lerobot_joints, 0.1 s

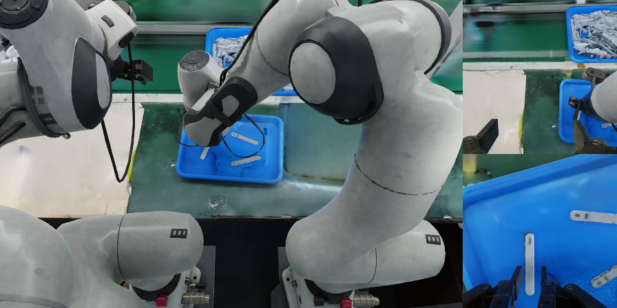R joints 1 21 34 -137 -25 151 75, 393 105 43, 0 -2 -100, -32 -95 2, 26. L joints 5 -64 6 -163 3 125 8, 344 258 385, 46 1 -89, 0 -100 -1, 88. Camera -119 16 923, 47 1 -88, 1 -100 -1
{"right_j1.pos": 1.3, "right_j2.pos": 21.4, "right_j3.pos": 33.8, "right_j4.pos": -136.5, "right_j5.pos": -25.3, "right_j6.pos": 151.1, "right_j7.pos": 74.5, "right_grip.pos": 29, "left_j1.pos": 4.7, "left_j2.pos": -64.1, "left_j3.pos": 5.9, "left_j4.pos": -163.0, "left_j5.pos": 2.7, "left_j6.pos": 125.4, "left_j7.pos": 7.7, "left_grip.pos": 100}

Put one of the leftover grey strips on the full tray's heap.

{"right_j1.pos": 2.8, "right_j2.pos": 24.1, "right_j3.pos": 31.8, "right_j4.pos": -135.9, "right_j5.pos": -27.5, "right_j6.pos": 153.7, "right_j7.pos": 76.1, "right_grip.pos": 30, "left_j1.pos": 4.7, "left_j2.pos": -64.1, "left_j3.pos": 5.9, "left_j4.pos": -163.0, "left_j5.pos": 2.7, "left_j6.pos": 125.4, "left_j7.pos": 7.7, "left_grip.pos": 100}
